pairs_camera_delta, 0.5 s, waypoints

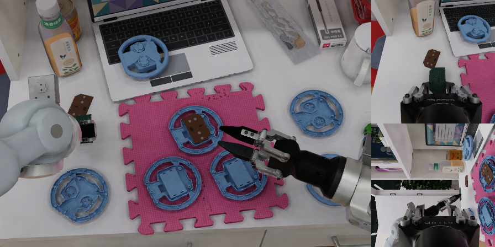R 65 21 943, -92 -34 19, 0 49 87, 50. L -197 15 1083, 3 -1 100, 99 -10 -3, 36. Camera 1007, 0 -49 -87

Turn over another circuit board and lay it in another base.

R: position x=-12 y=+2 z=-2 rotation rx=+0.0 ry=-0.3 rz=-0.1 grip=-1 | L: position x=+80 y=+3 z=-60 rotation rx=+4.0 ry=+28.8 rz=-17.3 grip=-11
